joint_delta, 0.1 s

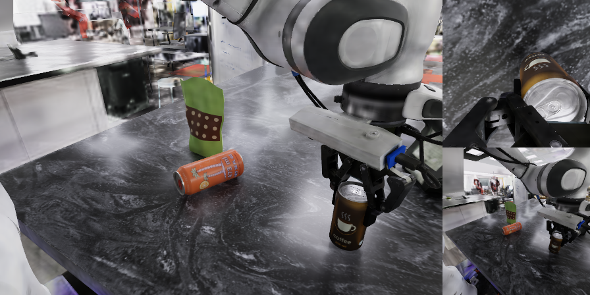R joints -12 -5 -20 -127 -1 122 -15, 434 -273 75, 0 1 -100, 29 96 1, 55. Camera 18 -372 390, 66 60 -46, 66 -75 -4

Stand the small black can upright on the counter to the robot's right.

R500514499506500512496460
